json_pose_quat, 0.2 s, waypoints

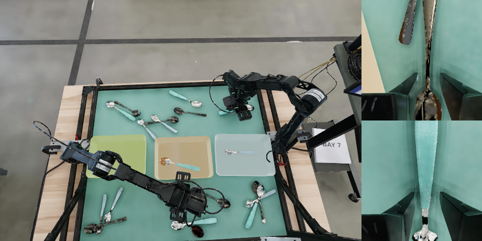R 215 -300 16, -1 -1 -100, 99 16 -1, 30. L -186 -5 16, 12 -15 -98, -97 19 -15, 26. Camera -254 4 988, 40 -2 -92, -5 -100 0
{"right": {"position": [0.215, -0.300, 0.016], "rotation": [0.001, -0.648, -0.762, 0.007], "gripper": 0.030}, "left": {"position": [-0.186, -0.005, 0.016], "rotation": [0.003, 0.628, -0.772, 0.097], "gripper": 0.026}}

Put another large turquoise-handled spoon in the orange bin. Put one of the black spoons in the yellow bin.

{"right": {"position": [0.214, -0.301, 0.011], "rotation": [0.002, -0.648, -0.761, 0.013], "gripper": 0.000}, "left": {"position": [-0.186, -0.006, 0.013], "rotation": [0.003, 0.627, -0.773, 0.097]}}
